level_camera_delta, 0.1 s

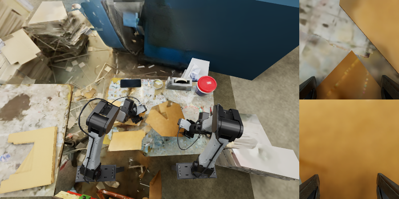R 225 1035 223, -49 84 22, 36 -3 93, 63. L -66 1051 333, 51 81 29, 48 0 -88, 74. Camera 1065, 0 92 39, 100 0 0

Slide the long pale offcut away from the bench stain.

R470467495503485487499 L479503488499491499499
